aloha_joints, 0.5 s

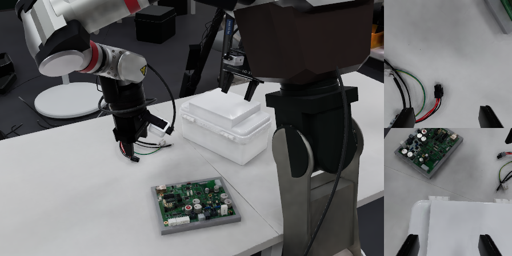R joints -57 -57 67 -116 101 -52 41, 213 -40 187, -20 51 -83, 93 37 0, 65. L joints -32 67 -56 -111 -133 -52 -4, 251 255 92, 10 -14 -99, -62 76 -17, 66. Camera -630 563 691, 75 -41 -52, -48 -88 0
[-0.565, 1.173, -0.971, -1.932, -2.316, -0.906, -0.072, 0.75, -0.997, -0.995, 1.176, -2.023, 1.761, -0.906, 0.707, 0.74]

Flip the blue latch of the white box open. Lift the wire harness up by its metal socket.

[-0.974, 0.920, -1.089, -1.433, -2.152, -0.965, 0.818, 0.76, -0.916, -1.034, 0.980, -1.474, 1.211, -1.047, -0.066, 0.75]
